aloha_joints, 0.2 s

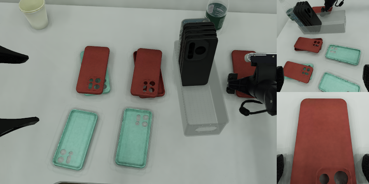R joints 0 122 -56 -4 -14 3, 476 -300 12, 69 2 -72, 2 -100 0, 99. L joints 4 58 -52 -51 67 95, 236 169 301, 42 -69 -59, -91 -33 -27, 98. Camera 20 -28 691, 50 4 -86, 8 -100 0
[0.067, 1.011, -0.911, -0.893, 1.163, 1.654, 0.99, -0.001, 2.127, -0.977, -0.064, -0.242, 0.051, 0.99]

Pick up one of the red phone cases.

[0.067, 1.011, -0.911, -0.893, 1.163, 1.654, 1.00, 0.000, 2.126, -0.986, -0.050, -0.247, 0.037, 1.00]
